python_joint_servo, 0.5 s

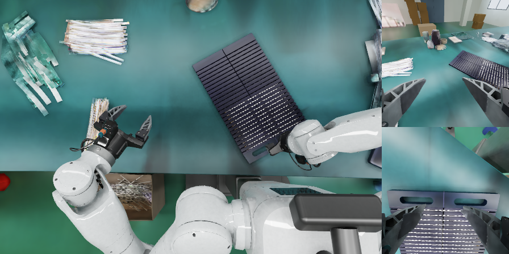R joints -172 52 142 -141 -31 -12 62, 191 -83 50, 4 2 -100, -49 87 0, 79. L joints 139 -60 -166 -128 -31 47 -70, 260 402 255, 75 -34 -57, -40 -92 3, 79. Camera 150 195 912, 11 6 -99, 1 -100 -6
right.servo_j([-3.002, 0.905, 2.480, -2.462, -0.536, -0.205, 1.089])
right.gripper.move(0.079)
left.servo_j([2.424, -1.044, -2.906, -2.232, -0.535, 0.813, -1.213])
left.gripper.move(0.079)

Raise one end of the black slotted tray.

right.servo_j([-2.948, 0.958, 2.361, -2.461, -0.586, -0.122, 0.999])
